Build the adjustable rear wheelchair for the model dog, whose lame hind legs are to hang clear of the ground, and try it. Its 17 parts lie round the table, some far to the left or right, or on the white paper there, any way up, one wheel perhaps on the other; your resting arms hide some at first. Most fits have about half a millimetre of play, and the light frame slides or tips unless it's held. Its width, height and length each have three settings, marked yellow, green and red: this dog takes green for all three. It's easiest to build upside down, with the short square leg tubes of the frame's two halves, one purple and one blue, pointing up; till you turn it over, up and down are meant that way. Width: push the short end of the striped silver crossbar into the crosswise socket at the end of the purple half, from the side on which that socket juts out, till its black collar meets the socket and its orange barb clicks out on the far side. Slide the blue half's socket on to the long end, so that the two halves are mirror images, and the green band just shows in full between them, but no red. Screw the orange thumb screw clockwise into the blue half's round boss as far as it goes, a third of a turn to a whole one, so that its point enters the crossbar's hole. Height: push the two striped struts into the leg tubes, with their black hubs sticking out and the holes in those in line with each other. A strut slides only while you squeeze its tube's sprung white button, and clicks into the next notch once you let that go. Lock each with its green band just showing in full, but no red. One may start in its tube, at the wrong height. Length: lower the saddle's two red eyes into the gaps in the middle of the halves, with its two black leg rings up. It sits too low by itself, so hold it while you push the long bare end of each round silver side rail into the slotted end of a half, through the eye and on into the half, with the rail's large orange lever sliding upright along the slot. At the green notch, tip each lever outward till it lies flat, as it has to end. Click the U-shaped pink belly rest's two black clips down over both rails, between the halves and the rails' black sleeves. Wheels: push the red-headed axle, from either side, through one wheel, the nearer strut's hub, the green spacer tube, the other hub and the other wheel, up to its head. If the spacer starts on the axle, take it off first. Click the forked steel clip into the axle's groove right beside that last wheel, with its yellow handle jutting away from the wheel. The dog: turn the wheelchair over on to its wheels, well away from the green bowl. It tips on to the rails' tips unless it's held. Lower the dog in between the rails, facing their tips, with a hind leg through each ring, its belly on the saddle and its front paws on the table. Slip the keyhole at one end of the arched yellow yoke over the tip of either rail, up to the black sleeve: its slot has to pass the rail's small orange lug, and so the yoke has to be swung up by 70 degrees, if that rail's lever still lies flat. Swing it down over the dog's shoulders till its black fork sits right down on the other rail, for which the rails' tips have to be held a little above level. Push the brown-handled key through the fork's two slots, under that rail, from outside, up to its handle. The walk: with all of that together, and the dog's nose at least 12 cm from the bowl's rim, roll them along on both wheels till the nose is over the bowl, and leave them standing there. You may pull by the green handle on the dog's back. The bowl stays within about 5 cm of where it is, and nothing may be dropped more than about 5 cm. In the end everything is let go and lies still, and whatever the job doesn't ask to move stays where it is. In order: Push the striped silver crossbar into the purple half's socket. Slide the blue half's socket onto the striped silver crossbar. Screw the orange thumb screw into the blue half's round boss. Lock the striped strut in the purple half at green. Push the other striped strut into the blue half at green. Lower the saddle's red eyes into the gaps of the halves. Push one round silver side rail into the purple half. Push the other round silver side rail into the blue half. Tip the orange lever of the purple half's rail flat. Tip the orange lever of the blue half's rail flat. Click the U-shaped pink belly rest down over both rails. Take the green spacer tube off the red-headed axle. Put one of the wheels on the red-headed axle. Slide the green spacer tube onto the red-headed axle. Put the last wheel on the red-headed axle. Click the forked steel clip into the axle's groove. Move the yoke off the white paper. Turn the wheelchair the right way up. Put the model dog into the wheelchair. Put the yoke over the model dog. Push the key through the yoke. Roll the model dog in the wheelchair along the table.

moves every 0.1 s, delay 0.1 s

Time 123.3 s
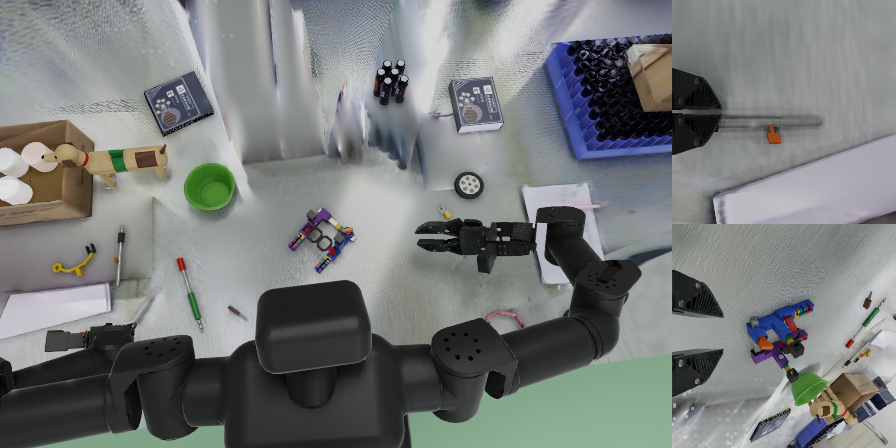C574 R552773323412546514478435573031e613693264 L340798253451587497494500600022e358671223

L518473511500501500510
L514484508
L505495503
hold
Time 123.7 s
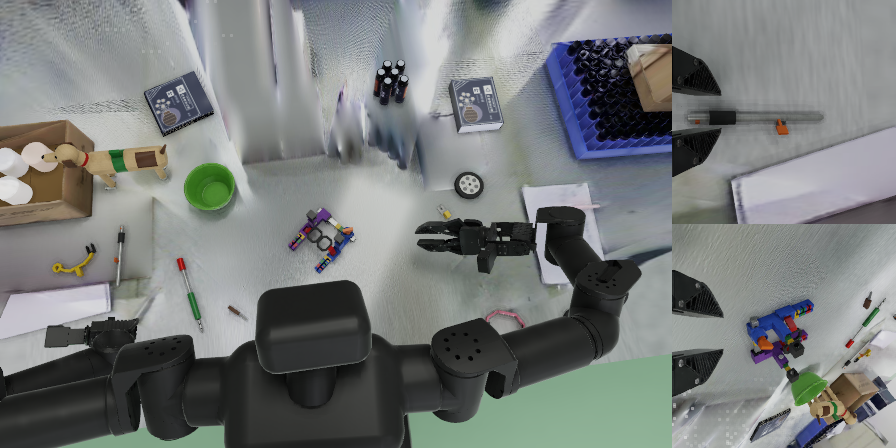C574 R552773323412546514478435573031e613693264 L345792256451587497495500600032e359667221

hold
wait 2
L485502501
L470504503
L461503506
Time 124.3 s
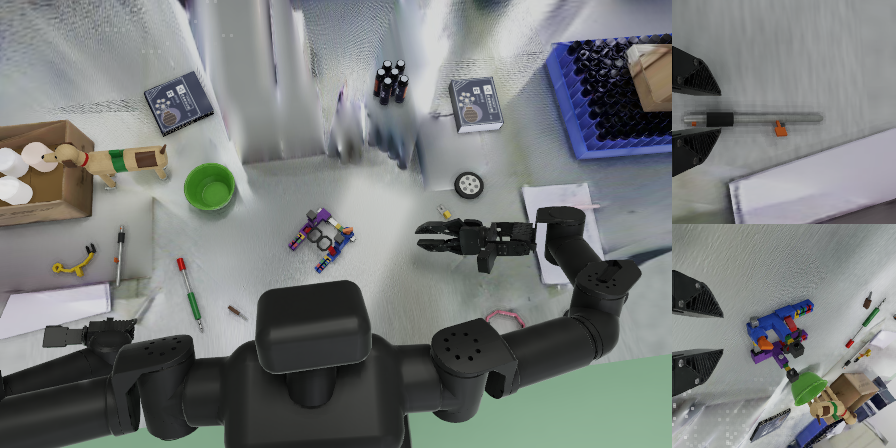C574 R552773323412546514478435573031e613693264 L340793255452588497495501600032e359667221

L462504508
L462504507
L462503507
L471507505
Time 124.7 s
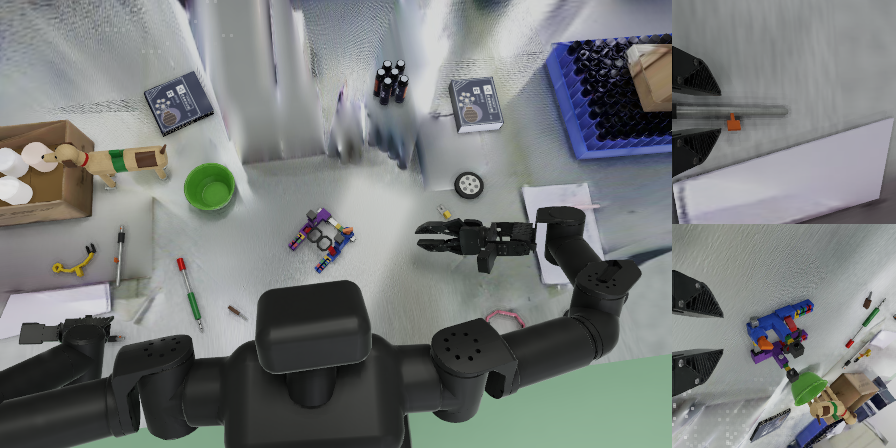C574 R552773323412546514478435573031e613693264 L325795257452588497495501600032e359666220

L481511505
L494516503
L498518502
L501512497
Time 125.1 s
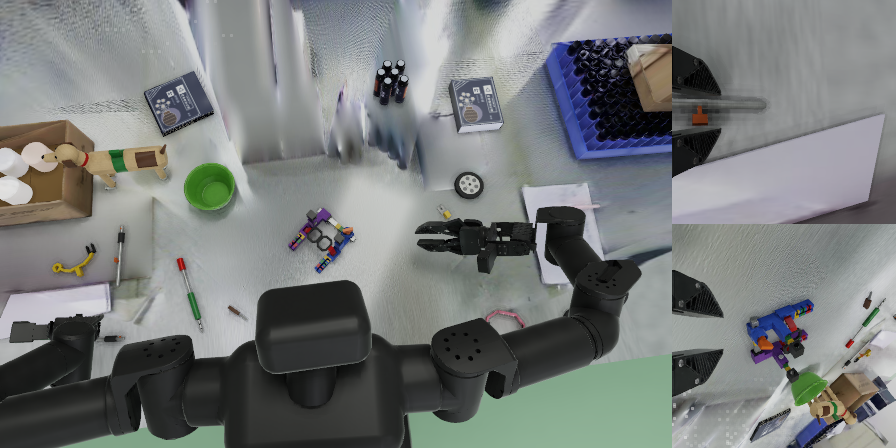C574 R552773323412546514478435573031e613693264 L320801258451587497495500600032e358669222

L500504493
L500500490
L501500489
L501501489
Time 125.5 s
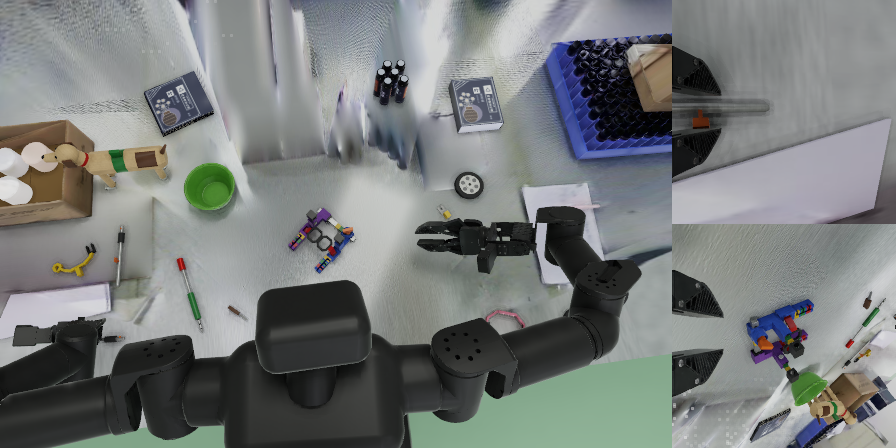C574 R552773323412546514478435573031e613693264 L320801255451587498495500600032e358670222

L501501489
L501500489
L501500489
L500498498
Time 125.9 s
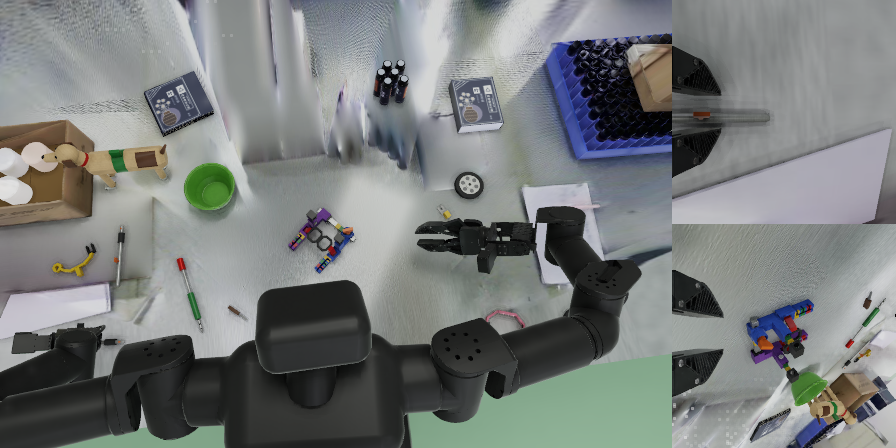C574 R552773323412546514478435573031e613693264 L320801252451587498495500600032e359669221

L500495507e501500494
L511492510e501499493
L523491508
L530492505
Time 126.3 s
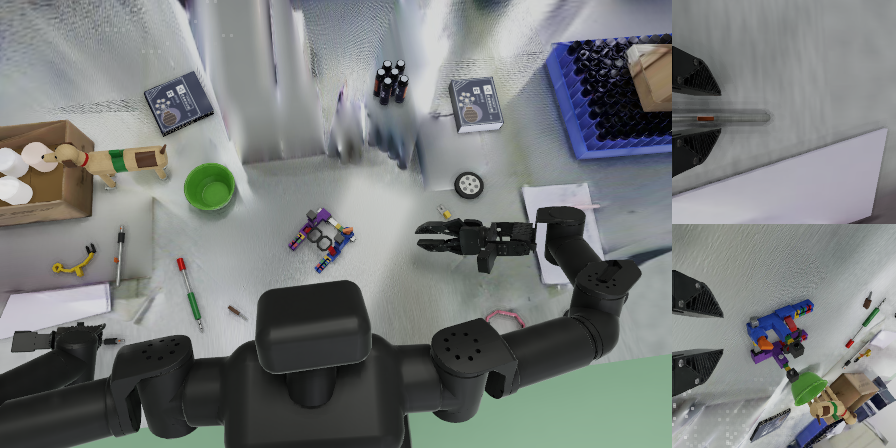C574 R552773323412546514478435573031e613693264 L324798254451587497495501600032e359668219

L531491504
L519495502
L517496501
L517494501
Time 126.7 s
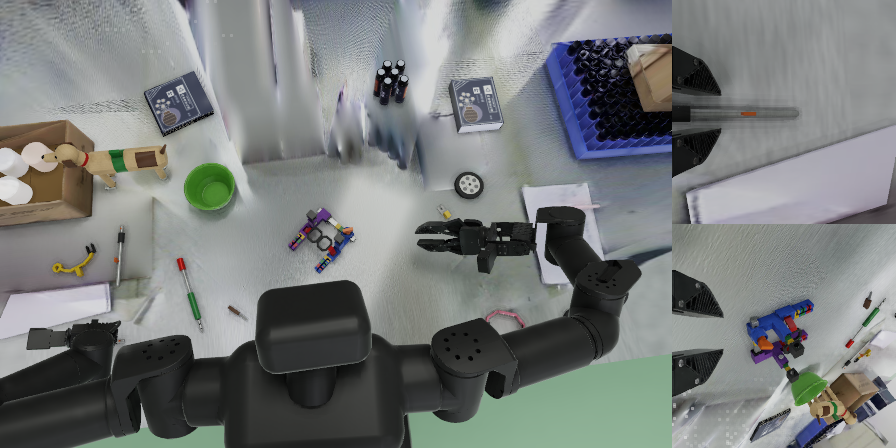C574 R552773323412546514478435573031e613693264 L333795255451587497495500600032e359667219

L520495502
L512497501
L510498501
L510497501
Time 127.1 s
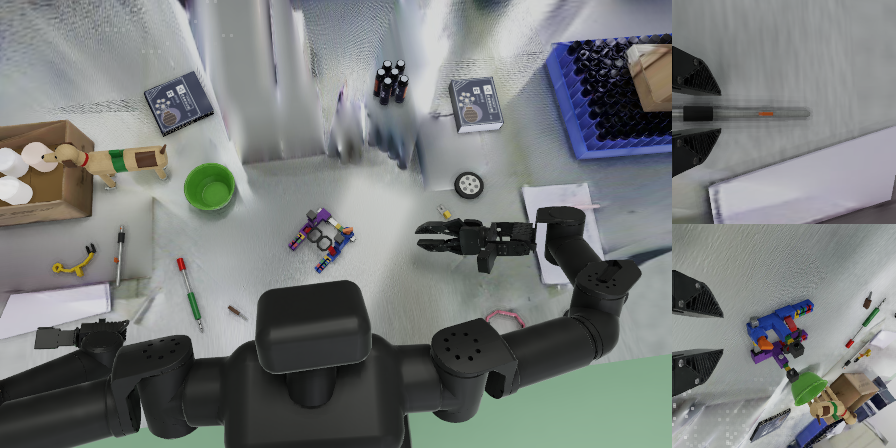C574 R552773323412546514478435573031e613693264 L338793255451587497495500600032e359667219

L511498501
L509499501
L508499501
L508499501
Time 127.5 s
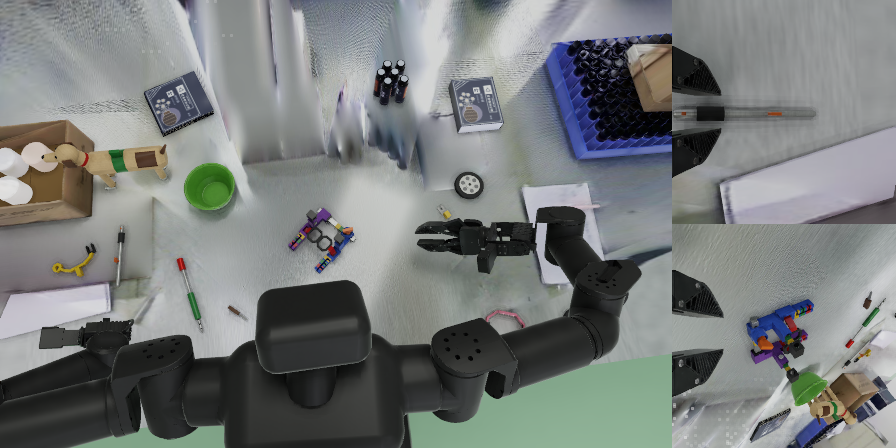C574 R552773323412546514478435573031e613693264 L342792255451587497495500600032e359667219

L509499501
L507499501
L504500501
hold
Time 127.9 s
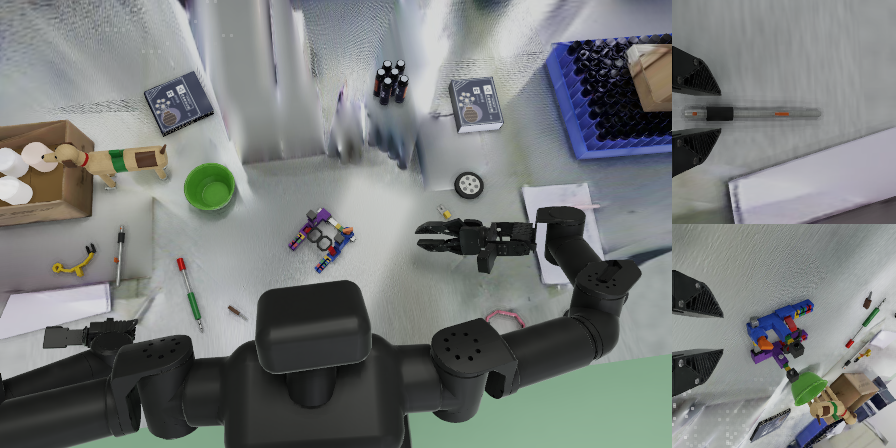C574 R552773323412546514478435573031e613693264 L344791255451587497495500600032e359668220

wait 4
L495514500
L490528499499500499500
L492521499
L491516501
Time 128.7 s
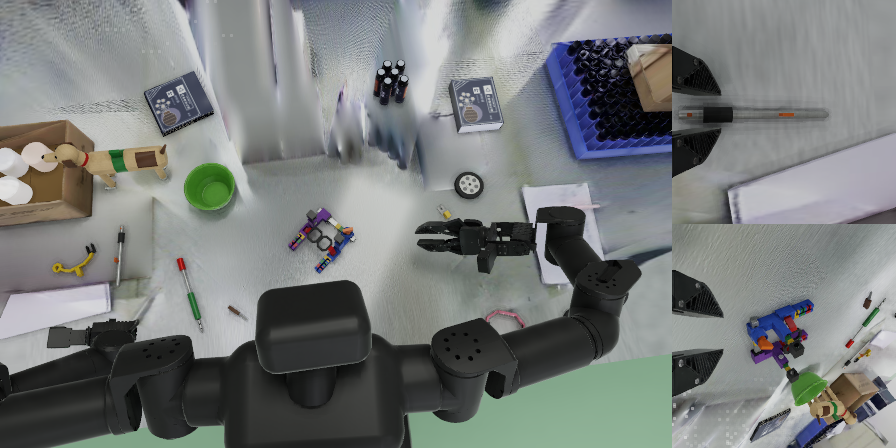C574 R552773323412546514478435573031e613693264 L342799255452588496495502600032e358672222

L489520501
L492515500
L495506500
L498502501500500500469
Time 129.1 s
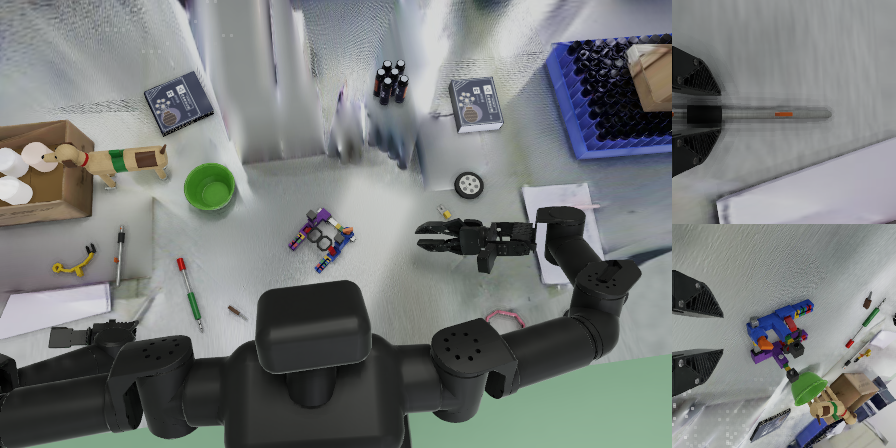C574 R552773323412546514478435573031e613693264 L339804255452588496495502600032e358675224

L499501501500500500469
L500500501500500500478
L500500501500500500485
L500500501501500500485
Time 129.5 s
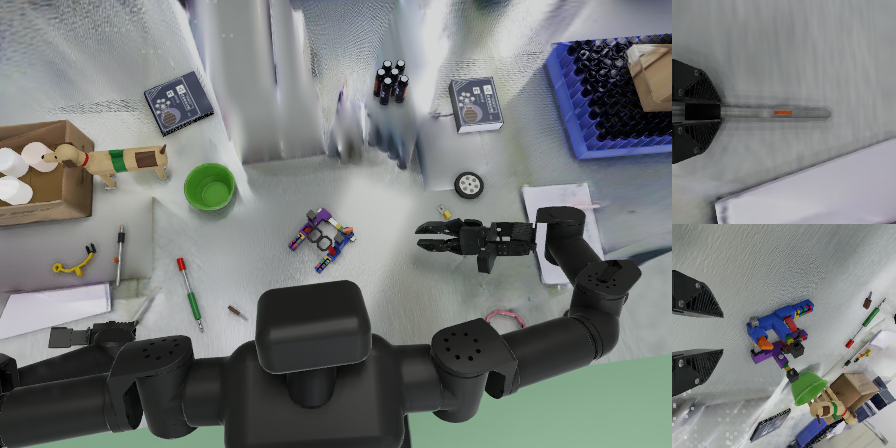C574 R552773323412546514478435573031e613693264 L339804255452588496495502600017e358676224

L500500501501500500485
hold
hold
L501490501
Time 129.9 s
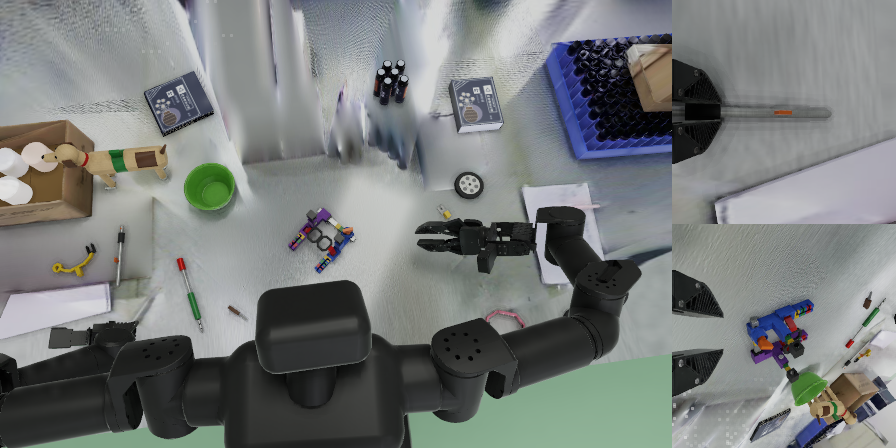C574 R552773323412546514478435573031e613693264 L339804255452588496495502600017e358674223

L501480501
L501470502
L503466502
L502479502
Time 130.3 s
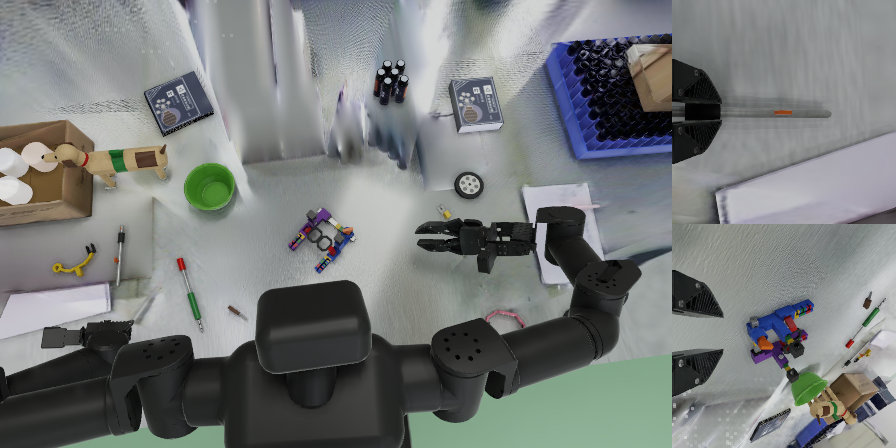C574 R552773323412546514478435573031e613693264 L340793255452588496495501600017e359669220

L501494501
hold
hold
hold
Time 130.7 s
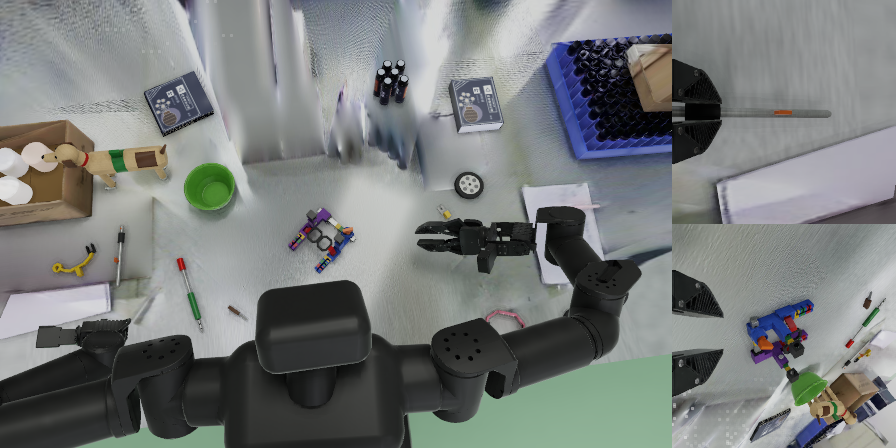C574 R552773323412546514478435573031e615691261 L340792255452588497495501600017e360664217

R490486498494502498500 L504491502498507498490
R481472495489505496500 L508482504496515495490
R469468496486510493528 L513478505495519494490
R461473499483513490528 L518479507495521493490
R450479500483513491521 L532484513495526492490
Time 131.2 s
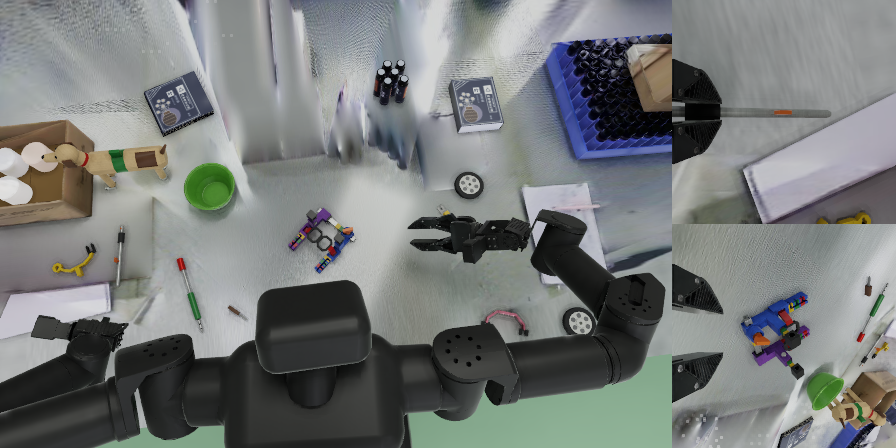C574 R542765323421560515483456588051e618683253 L347785258461592502522507597017e363655214

R462487500490508494508 L520491510498517496490
R461492500491508494500 L528493511497519494490
R473498502492508494500 L519495507498514495490
R458496501492508495500 L532495515499519495490
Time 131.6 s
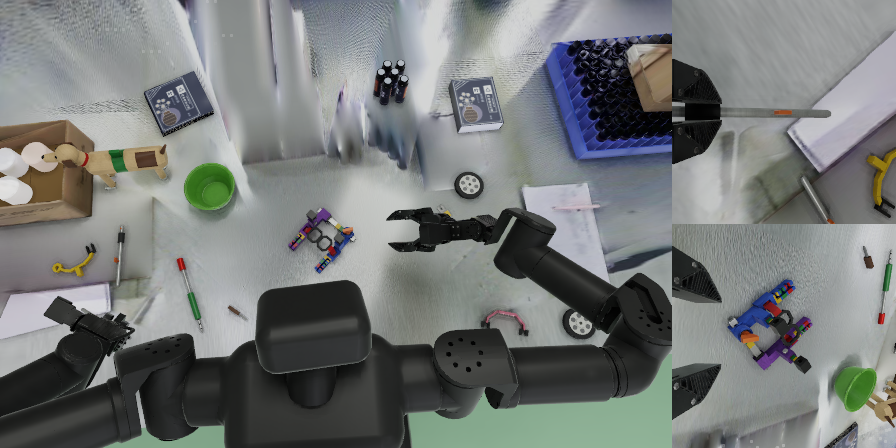C574 R527762323430570515493472596058e619680252 L358781262470595509548507587017e365648214

R471502504493509495500 L525498510499515497490
R457498502493508495500 L538497514498520494490
R471502504493508495500 L527498510499515496490
R455502502492509494500 L538499517501519495490e496501513
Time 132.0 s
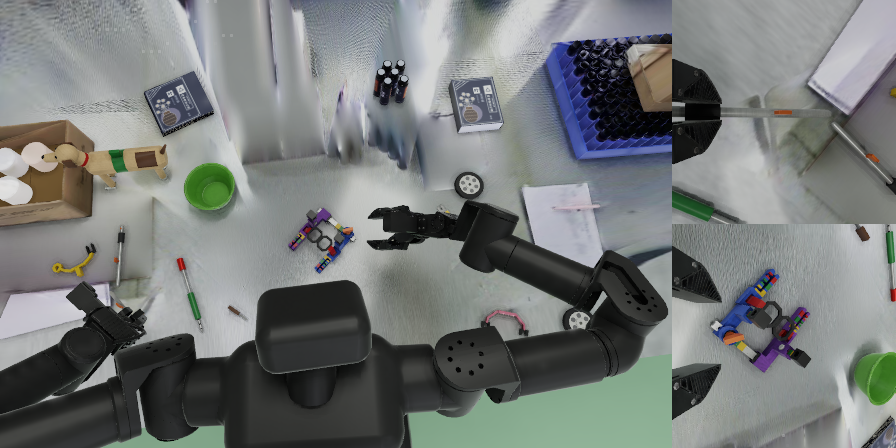C574 R514764325438577516505484599058e613685265 L371780267479597513569505572017e365647216

R451514509488520490500 L554502521500528494490e493507519
R439514505489519490500e440544576 L568504524501533493490
R461509504494511493500e455536545 L539503514501518496490
R459515499491514494500 L539503514502517496490
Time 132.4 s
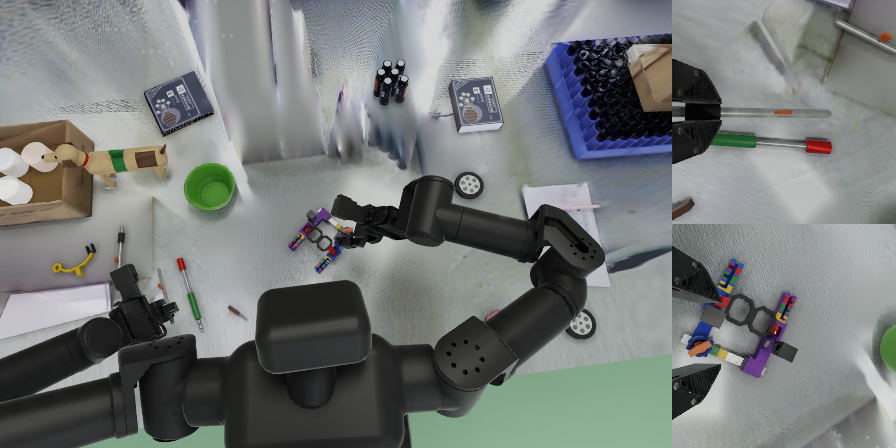C574 R498770327454587518530496595058e596696288 L391781275492598520590498543017e362653222

R465528500489522490500 L552506521504527496490
R457534496489523489500e429534533 L566508525505532495490
R469536497491522489500e441528520 L563511524507532496490
R478536497493519490500e454522510 L561514525509533497490
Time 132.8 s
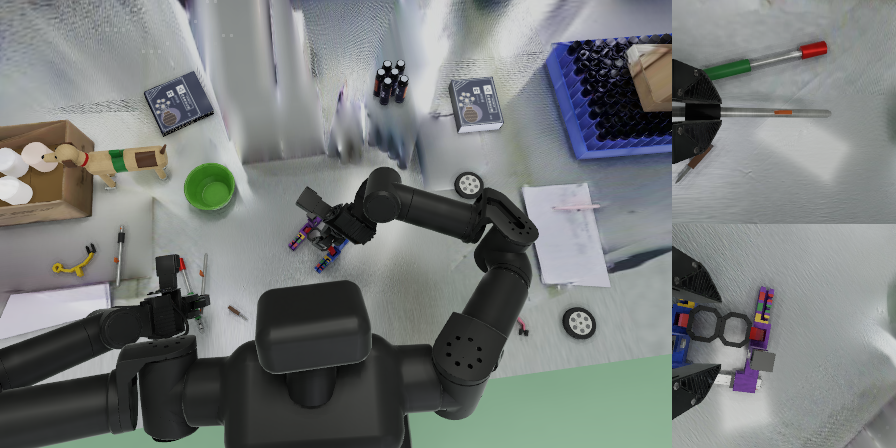C574 R486782328474595518559501581058e577707298 L415784284508596528600492500017e359667229

R489521498496510495500 L553517520509532498490
R496507497498502499500 L547519518510531498490
L533521511509526499490
L524522507508522499490
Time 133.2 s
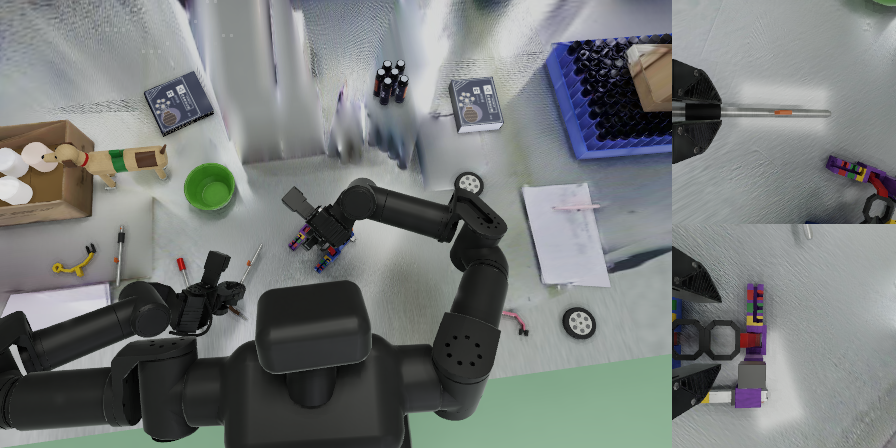C574 R483787328480596517566501575058e569711300 L434792292524591535589494455017e358685236

L517523505508520500490
L515522505509519500490
L508514500504511500490
L502506497
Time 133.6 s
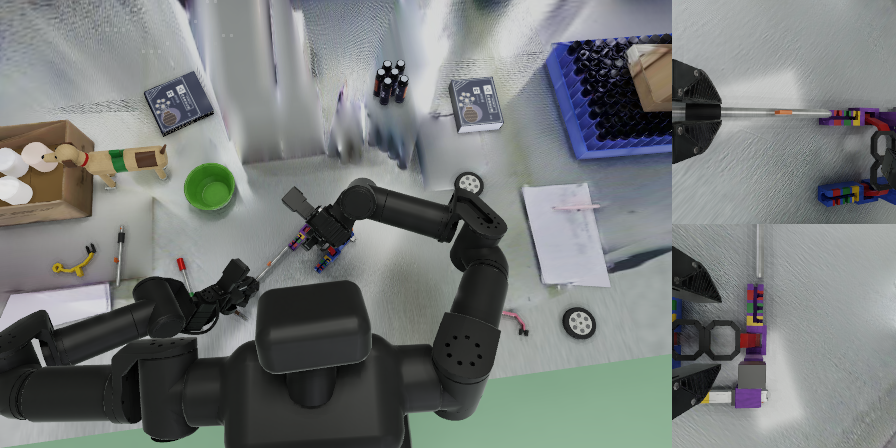C574 R483787328480596517566501575058e569711300 L440799294533587538575500434017e359693237

hold
hold
hold
R498509502 L499506500
R497516504501500499500 L499510501501499501490
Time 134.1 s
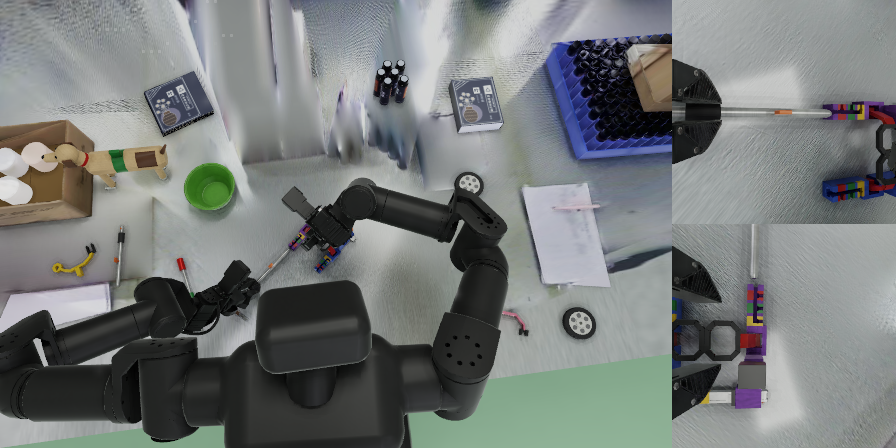C574 R483788328479596517566501575058e568711300 L439800294533587537575500433017e359694238

R498518503 L499510499
R497515501 L500506498
R498512501 L499502499
R497510500
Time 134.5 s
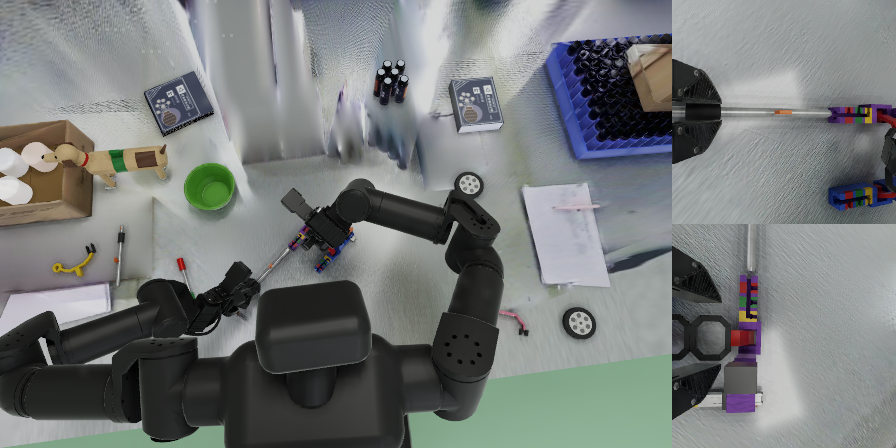C574 R482794330480596518566500575058e566713300 L439803294532587538575502434017e360696238

R498508500
R498506500
R499505501
R499504500
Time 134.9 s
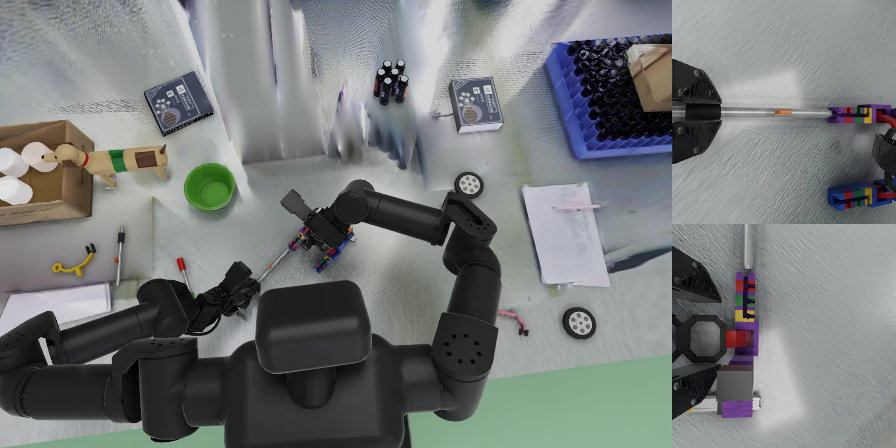C574 R482797330480596517566500575058e565714299 L439803294532587538575501434017e360696238

R499503500500501500460
R499502499500500500460
R500501499500500500460
R500501500500500500460
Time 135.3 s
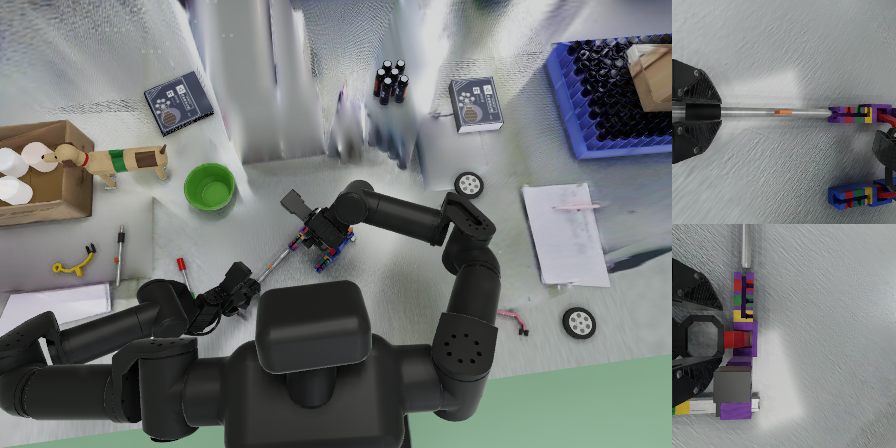C574 R481797330480596517566500575044e565714299 L439803294532587538575501434017e360696238

R500501500500500500460
R500501500500500500460
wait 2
R500498500
R499495500
R499496501
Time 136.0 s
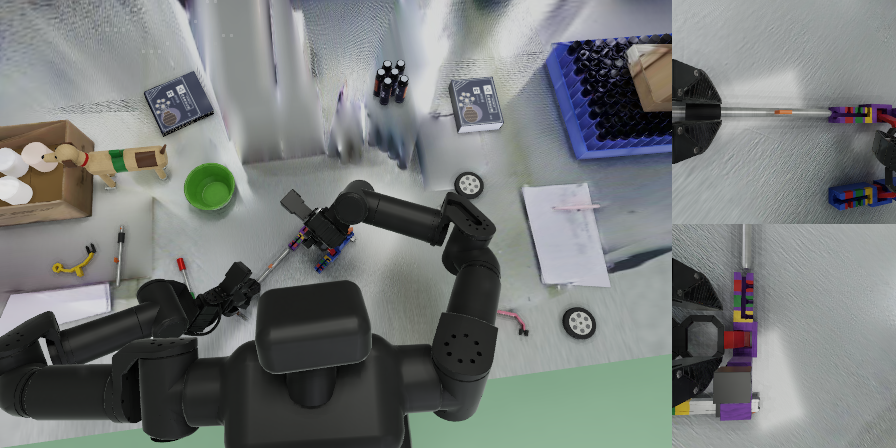C574 R481797330480597517566501575044e565714299 L439803294532587538575501434017e360696238

R499497502
R499498501
R499498501
R499498501
R499498501
R499498501
R499498501
hold
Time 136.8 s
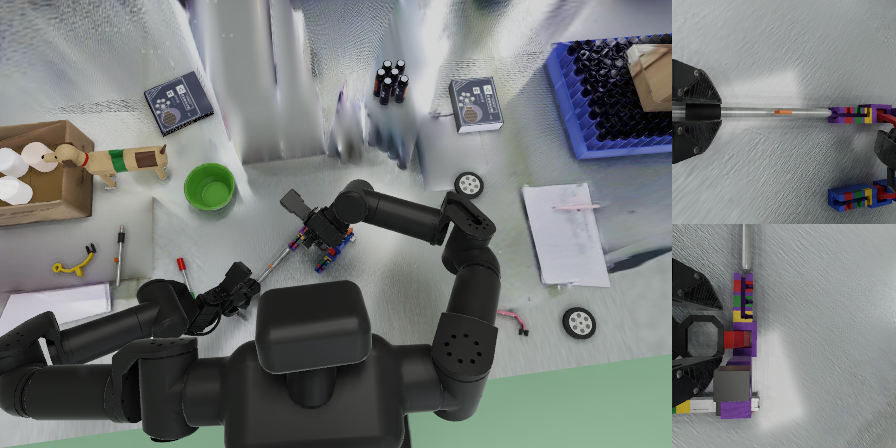C574 R481796330480597517566500575044e565714300 L439803294532587538575501434017e360696238

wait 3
L502500500
L503501501499501499490
L502501501
L499500503
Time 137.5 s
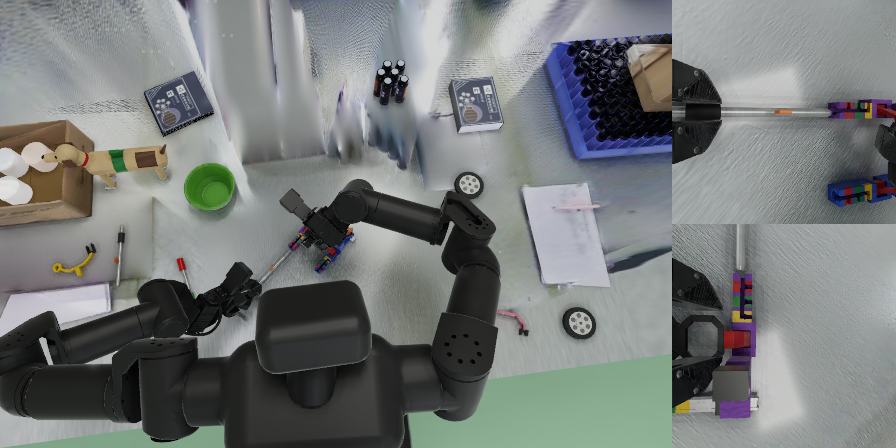C574 R481796330480597517566500575044e565714300 L440803293533587537575500433017e360696238

L501499505
L503499507
L503499507
L502500508
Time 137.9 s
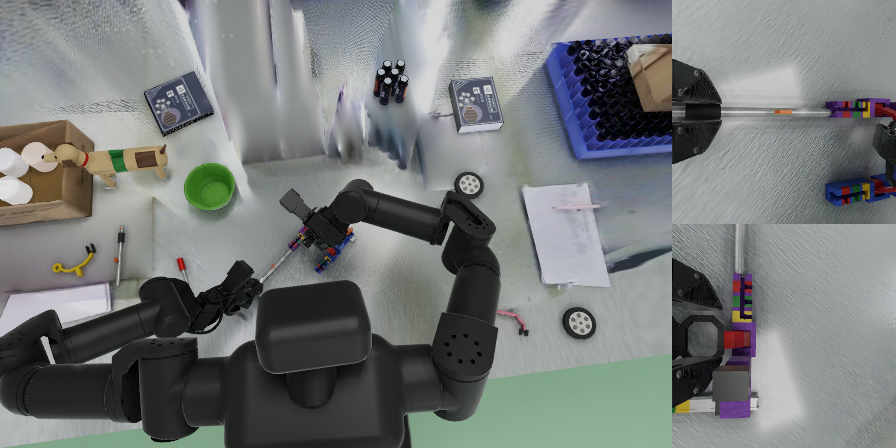C574 R481796330480596517566500575044e565714300 L441803294533587536574499433017e360698239

L503500508
L503499508
L502498507
L501498507
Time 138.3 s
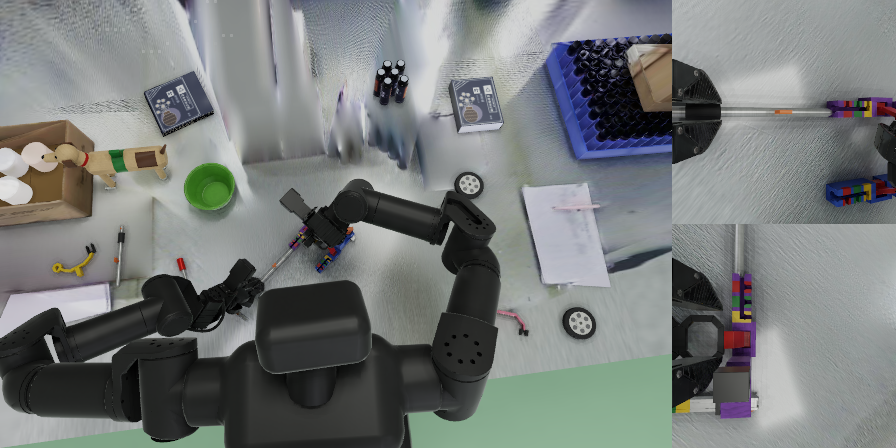C574 R481796331481596518566500575044e565714300 L442804295533587536574499433017e361699239

L501497507
L501497506
L501497506
L501497506
L501497506
L501497506
L501497506
L501498506
L501498505
L501498505
R500501498 L501498504
R500501498 L501498504
R500501498 L501498505
R500500498 L501498504
R500500498 L501498504
R500501498 L501498504
R499501498 L501498504
R499501498 L501498504
R500501498 L499498502
L497498500
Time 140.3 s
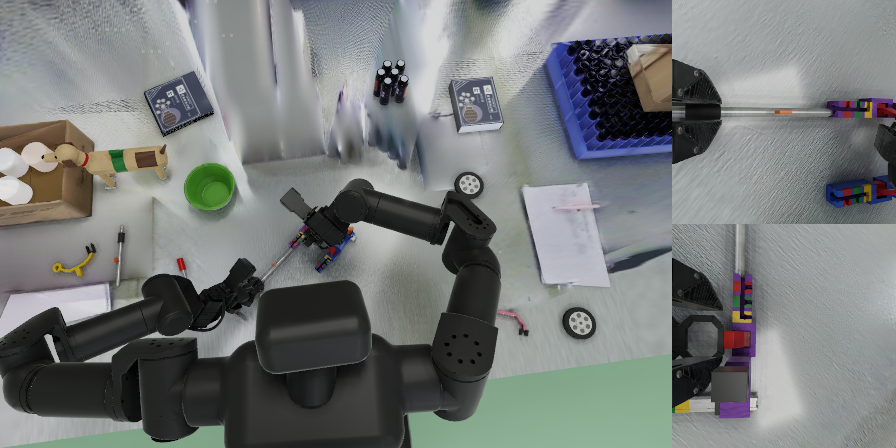C574 R481796331480596518567500575044e565714300 L441804295533587536575500433017e361698239

R500501498 L496498497
L496500492
R502501503 L494504488
R502500503 L496505490
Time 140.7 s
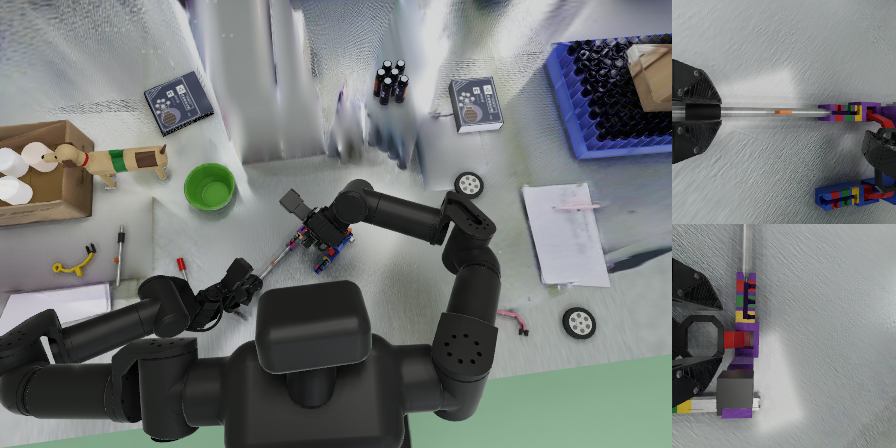C574 R480796329479596516566501575044e565714300 L440802296533586539575501434017e360697238

R502500503 L498504491
R502500503 L498504492
R502500503 L498504492
R502500503 L498504493
R502500503 L498504493
R502500502 L498504492
R502500502 L498504492
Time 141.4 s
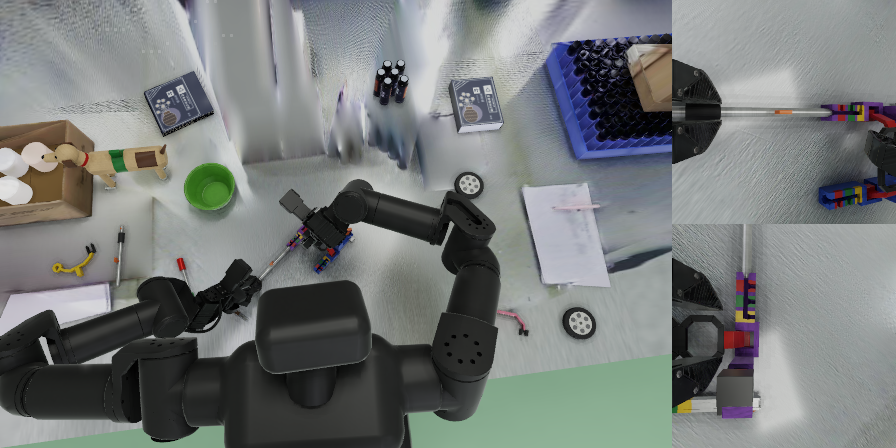C574 R481796330480596517566501575044e565714300 L440802296533586539575501434017e360696238

L498504493
L498504493
L498504493
L498504493
L498504493
L498503494
L499502496
